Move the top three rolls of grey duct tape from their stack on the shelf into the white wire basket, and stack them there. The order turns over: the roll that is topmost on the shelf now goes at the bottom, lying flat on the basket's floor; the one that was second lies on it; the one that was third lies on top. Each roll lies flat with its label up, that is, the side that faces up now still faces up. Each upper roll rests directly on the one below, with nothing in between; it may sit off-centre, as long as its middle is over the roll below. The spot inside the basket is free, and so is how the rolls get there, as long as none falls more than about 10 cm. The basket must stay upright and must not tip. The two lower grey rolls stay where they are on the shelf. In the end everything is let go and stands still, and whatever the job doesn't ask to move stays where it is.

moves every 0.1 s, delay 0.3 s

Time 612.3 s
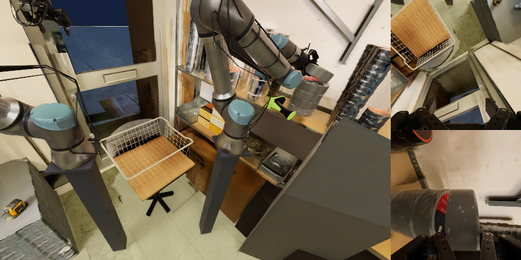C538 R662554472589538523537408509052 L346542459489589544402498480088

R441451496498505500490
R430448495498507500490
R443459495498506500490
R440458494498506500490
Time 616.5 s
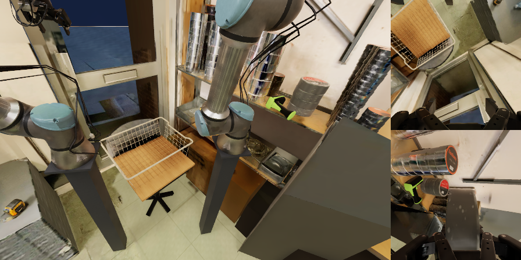C538 R564486465590543488544410506052 L346542459489589544402498480088

R427572603502495501490
R438561584501496501490
R424579593502495502490
R442561567501497501490
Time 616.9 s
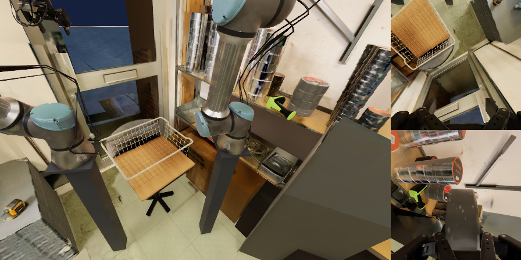C538 R556493478590543490544410506052 L346542459489589544402498480088

R423585579502496502490
R440568559501497501490
R417598571502495502490
R435579553501496501490
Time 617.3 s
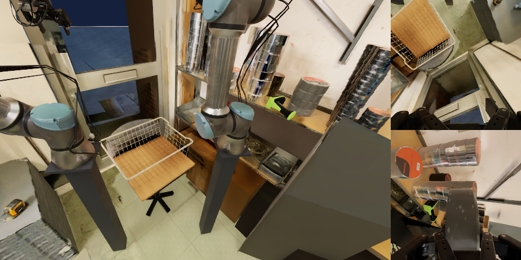C538 R540510499590544494544411507052 L346542459489589544402498480088

R412613562502495501490
R431590545501496501490
R408627550502495501490
R428600535501496501490
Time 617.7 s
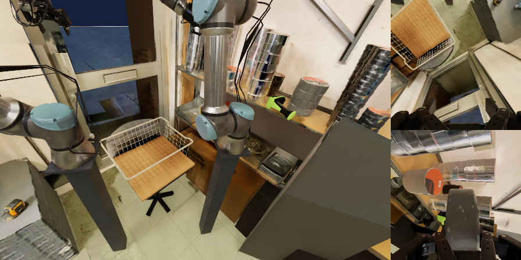C538 R523530515589545498545411507052 L346542459489589544402498480088

R407639535502495502490
R429610524501496501490
R447583516501497501490
R432617511501496501490
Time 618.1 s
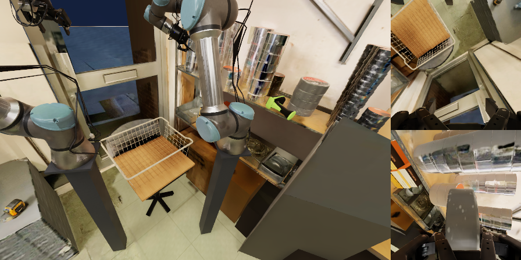C538 R506552526589546501546411508052 L346542459489589544402498480088

R447593507501497501490
R425642501501496502490
R441615498501497501490
R428656487502496502490
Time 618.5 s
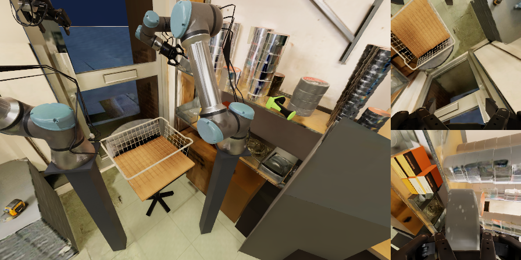C538 R488581532588547505546412508052 L346542459489589544402498480088

R446622486501496501490
R460592487501497501490
R454623475501496501490
R466596479
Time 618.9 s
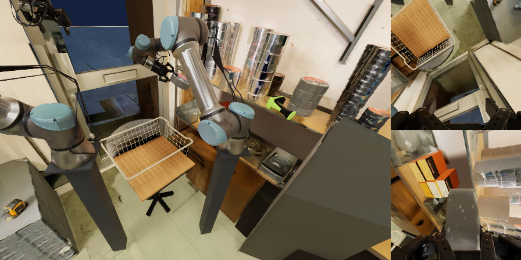C538 R474607532588548508547412509052 L346542459489589544402498480088

R457640463501496501490
R467612469501497501490
R465644453501496501490
R475611462501497501490
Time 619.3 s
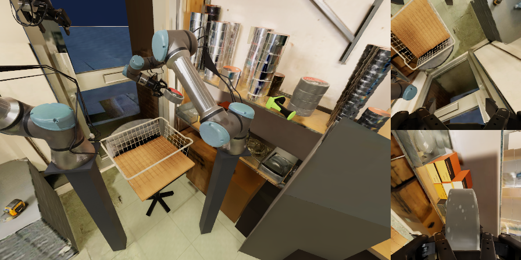C538 R463634528587548511548413510052 L346542459489589544402498480088

R477637447501496501490
R485604458501497501490
R489624445501497501490
R494593457
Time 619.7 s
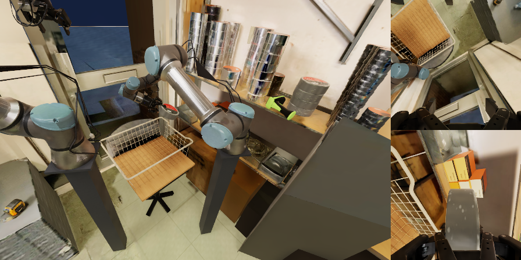C538 R453668518586549514548413510052 L346542459489589544402498480088

R498608447501497500490
R503613442501497500490
R504591452
R507589451501497500490
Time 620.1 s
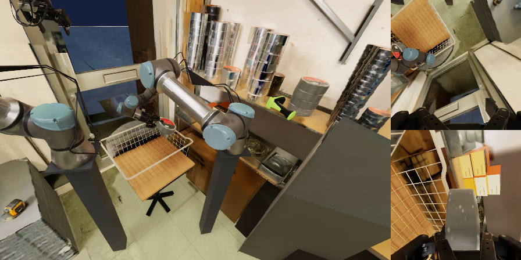C538 R450695507585550517548413511052 L346542459489589544402498480088

R509576456
R509561464
R507543474
R505526484
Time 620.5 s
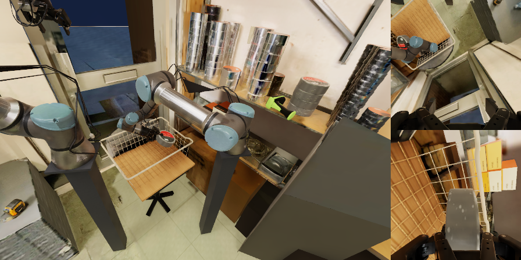C538 R451718495585550519548413511052 L346542459489589544402498480088

R503514491
R501507495
R501504497
R500502498
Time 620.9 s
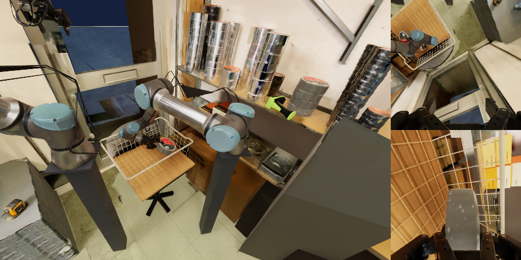C538 R453729489584550520548413512052 L346542459489589544402498480088

R500502498
hold
hold
hold
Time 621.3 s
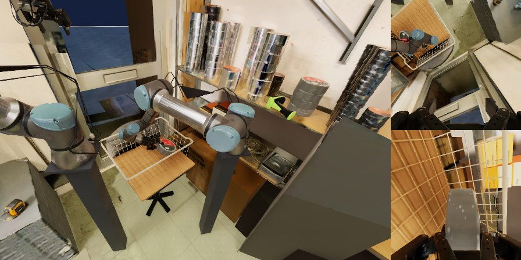C538 R453731488584550520548413512052 L346542459489589544402498480088

hold
R500500500
R500501501
R500502501
R500503501
R500504500
R501504500
R501504500
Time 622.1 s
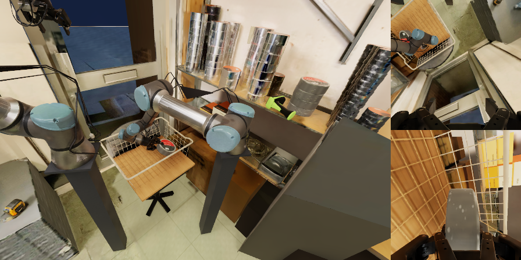C538 R453732488584550520548413512052 L346542459489589544402498480088

R500504500
R500504501
R500504501
R500504501
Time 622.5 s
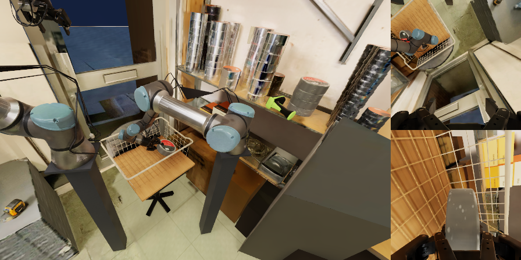C538 R453732488585549520548413512052 L346542459489589544402498480088

R500504501
R500504501
R500504501
R500504501
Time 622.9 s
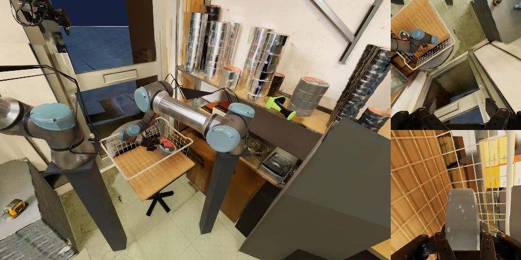C538 R453733488584549520548413512052 L346542459489589544402498480088

R500505501
R500505501
R500505500
R500504500
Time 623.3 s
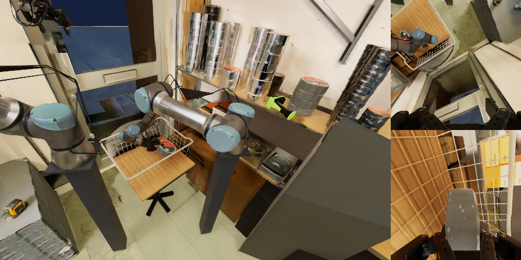C538 R453734488584549520548413512052 L346542459489589544402498480088

R500504500
R500504501500499501490
R500504501
R500504501
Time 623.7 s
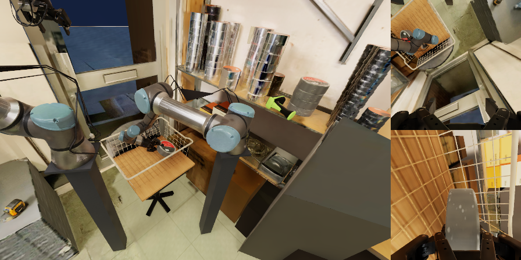C538 R453735488585549520548413512052 L346542459489589544402498480088

R501504500
R501504500
R501505500
R500500500
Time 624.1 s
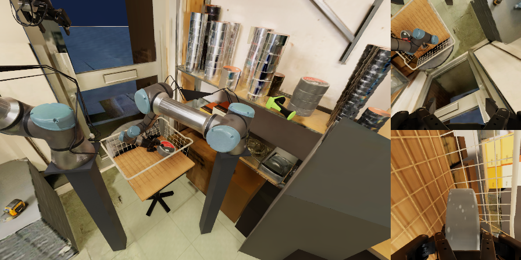C538 R453736488584550521549413512052 L346542459489589544402498480088

hold
hold
R499498499
R499497499
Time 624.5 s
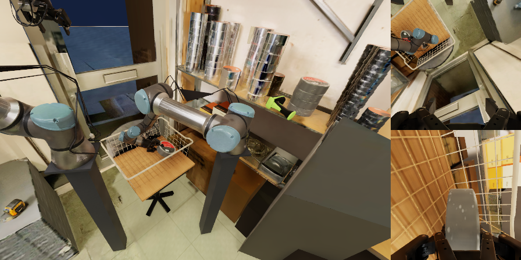C538 R453737488584550521549413512052 L346542459489589544402498480088

R498496499
R498496499
R498496500
R498497501
R499497501
R499498501
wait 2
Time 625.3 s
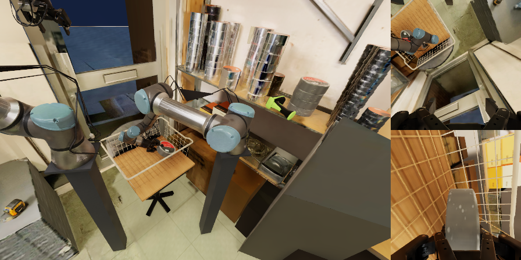C538 R452736487584550521549413512052 L346542459489589544402498480088

hold
hold
hold
R500501500500500500537
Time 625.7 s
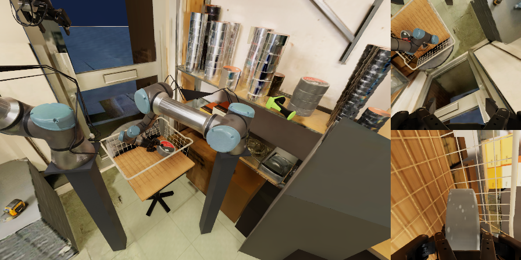C538 R452736488584550521549413512052 L346542459489589544402498480088

R499502500500500500537
R498504500500500500537
R498505499500500500537
R494509498500500500534
R491513496500500499517
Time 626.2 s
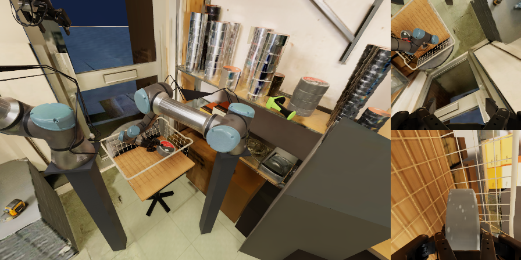C538 R452736488584550521549414512052 L346542459489589544402498480088

R487516495
R485517494
R484518494
R486517494
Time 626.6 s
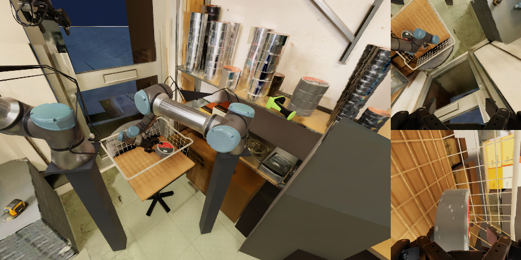C538 R450737488584550521549414512088 L346542459489589544402498480088

R484512494
R483507494
R480502493
R484501494
